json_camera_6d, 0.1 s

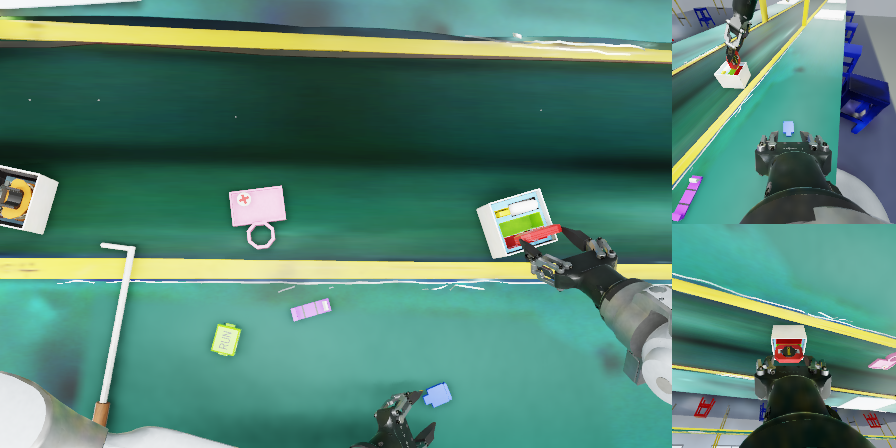R 328 21 790, -21 -43 88, -96 27 -9, 68. L 143 295 796, 56 -12 82, 35 93 -10, 52. Camera 868, 6 -13 -99
{"right": {"position": [0.328, 0.021, 0.790], "rotation": [0.200, 0.858, 0.473, -0.957, 0.275, -0.094], "gripper": 0.068}, "left": {"position": [0.143, 0.295, 0.796], "rotation": [0.751, -0.347, -0.562, 0.354, 0.930, -0.101], "gripper": 0.052}}

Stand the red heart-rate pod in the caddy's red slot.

{"right": {"position": [0.326, 0.021, 0.793], "rotation": [0.200, 0.857, 0.474, -0.956, 0.276, -0.095], "gripper": 0.027}, "left": {"position": [0.144, 0.295, 0.796], "rotation": [0.751, -0.346, -0.562, 0.353, 0.930, -0.099], "gripper": 0.051}}
